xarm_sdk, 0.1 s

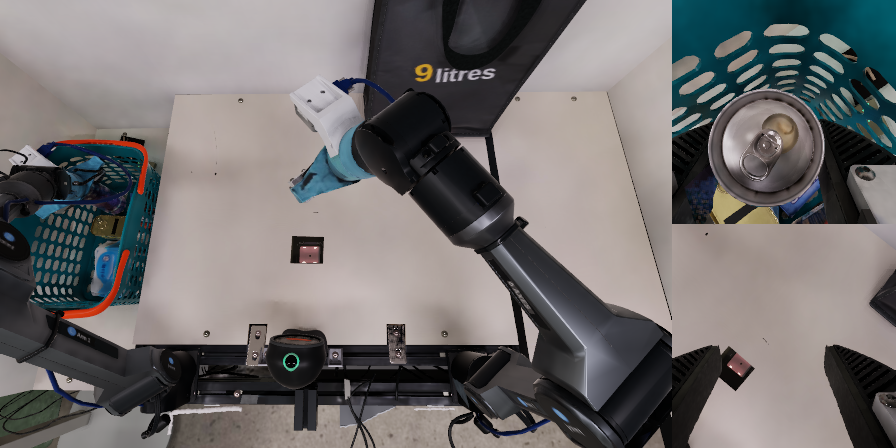R 325 -16 374, 35 30 -89, 63 -77 -1, 78. L 397 579 122, 32 42 -85, 79 -61 0, 57. Camera 92 -33 827, 29 1 -96, 0 -100 -1
right.set_servo_cartesian([325.2, -16.4, 373.7, -179.6, -27.6, 39.2])
right.set_gripper_position(699)
left.set_servo_cartesian([396.8, 579.2, 121.7, -179.8, -31.9, 52.0])
left.set_gripper_position(515)

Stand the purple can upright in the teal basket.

right.set_servo_cartesian([325.3, -16.4, 373.8, -179.5, -27.6, 39.1])
right.set_gripper_position(700)
left.set_servo_cartesian([396.6, 579.2, 121.4, -179.7, -31.9, 51.9])
left.set_gripper_position(420)
